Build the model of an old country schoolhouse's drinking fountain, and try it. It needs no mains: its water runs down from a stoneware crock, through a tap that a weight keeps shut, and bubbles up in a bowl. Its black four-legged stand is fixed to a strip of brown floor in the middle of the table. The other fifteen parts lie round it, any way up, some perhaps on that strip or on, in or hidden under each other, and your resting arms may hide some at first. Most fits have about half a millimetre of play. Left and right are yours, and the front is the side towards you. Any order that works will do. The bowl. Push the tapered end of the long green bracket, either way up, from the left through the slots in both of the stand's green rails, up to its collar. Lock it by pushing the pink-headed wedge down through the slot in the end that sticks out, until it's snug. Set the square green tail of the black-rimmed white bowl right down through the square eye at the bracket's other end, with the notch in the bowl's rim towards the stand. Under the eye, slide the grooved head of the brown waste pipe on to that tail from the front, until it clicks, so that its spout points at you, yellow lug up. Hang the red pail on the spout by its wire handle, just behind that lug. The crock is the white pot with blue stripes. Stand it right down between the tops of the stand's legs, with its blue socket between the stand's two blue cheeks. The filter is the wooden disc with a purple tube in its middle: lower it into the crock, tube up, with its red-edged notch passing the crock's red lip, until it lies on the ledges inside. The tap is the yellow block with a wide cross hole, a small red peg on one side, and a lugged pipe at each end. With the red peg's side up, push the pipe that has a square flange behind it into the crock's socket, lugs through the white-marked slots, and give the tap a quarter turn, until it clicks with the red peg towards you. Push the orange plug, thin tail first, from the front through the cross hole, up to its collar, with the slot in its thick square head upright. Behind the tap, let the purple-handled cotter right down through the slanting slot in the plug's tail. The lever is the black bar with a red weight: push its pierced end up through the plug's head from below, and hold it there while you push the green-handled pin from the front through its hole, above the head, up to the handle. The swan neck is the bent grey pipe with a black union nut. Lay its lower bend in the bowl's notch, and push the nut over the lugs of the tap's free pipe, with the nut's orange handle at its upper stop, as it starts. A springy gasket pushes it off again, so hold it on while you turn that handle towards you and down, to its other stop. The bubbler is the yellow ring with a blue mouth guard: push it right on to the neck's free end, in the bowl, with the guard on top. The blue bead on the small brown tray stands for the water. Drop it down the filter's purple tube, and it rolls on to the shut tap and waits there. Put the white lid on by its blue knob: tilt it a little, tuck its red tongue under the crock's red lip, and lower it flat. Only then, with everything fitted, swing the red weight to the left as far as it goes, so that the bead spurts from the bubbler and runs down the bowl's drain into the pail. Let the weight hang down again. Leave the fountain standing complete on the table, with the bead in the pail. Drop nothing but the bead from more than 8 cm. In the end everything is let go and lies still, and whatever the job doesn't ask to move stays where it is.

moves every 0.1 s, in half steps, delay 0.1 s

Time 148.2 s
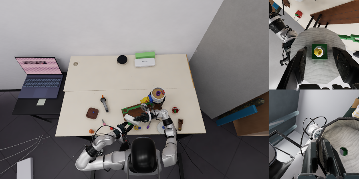C564 R495712298410466472458584534010e560737283 L491728295565552555424545547046e428709238

L478480477
L472478474
L473478473
L479480476
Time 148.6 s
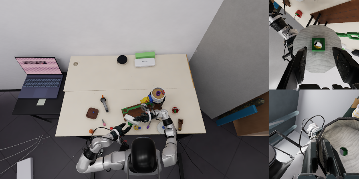C564 R495712298410466472458584534010e559737283 L486725292565552556424546546046e428712235

R494502500504500496491e489500503 L486488483494498494500
R487504501510502490491e487496507 L492496491492496489500
R476510504520502480491 L492502497485490479524
R469514508527504473491 L489504500479488473524
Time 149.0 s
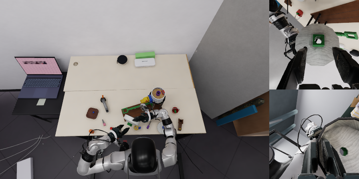C564 R493713298409472471462584538010e558736284 L484724290566551556425550543056e428714232

R463520508531504469491 L489508500473486467514
R462526509531506466491 L489508503474484464500e506522486
R463528511533506468491 L489510503474484464500e506522486
R465528512533508468491 L489512503472484466500
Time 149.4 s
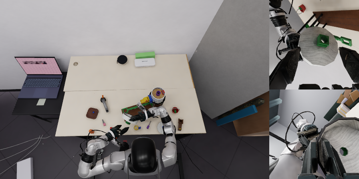C564 R486716299405497470480580556010e556730288 L481725291570545556434571525070e429717229

R467528515534508469491 L489514503469486466500
R469526517536508471491 L489514506469486466500
R472526519536508471491 L490514507469486466500
R472528519536508471491 L490516507471486464500
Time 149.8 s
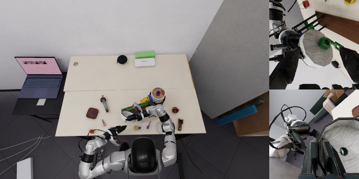C564 R481721301405520475495569572010e553725291 L478729292572542555447584505070e430718227

R474526522539508471491 L490516507471486464500
R474526525540508472491 L489518506469486463500
R477526528538510474491 L491518506468488464500
R478524529538510474491 L493518507469488466500
